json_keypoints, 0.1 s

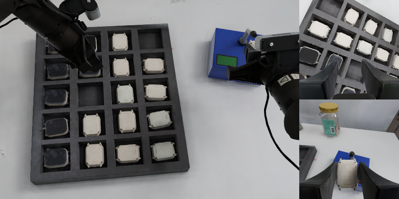R 355 -244 168, 88 7 -48, 11 -99 5, 37. L 363 88 113, -1 -46 -89, -87 -42 24, 42. Camera -10 0 724, 41 -5 -91, -1 -100 5
{"right": {"points": [250.5, -252.9, 225.0, 352.3, -215.6, 166.3, 358.6, -272.3, 169.0]}, "left": {"points": [364.5, 143.2, 219.5, 335.9, 74.5, 120.4, 389.8, 100.7, 105.8]}}

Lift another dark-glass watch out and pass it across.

{"right": {"points": [263.1, -251.1, 220.2, 371.9, -219.5, 174.5, 381.0, -262.3, 190.0]}, "left": {"points": [379.6, 148.0, 191.6, 352.4, 105.4, 78.6, 412.9, 112.3, 77.9]}}
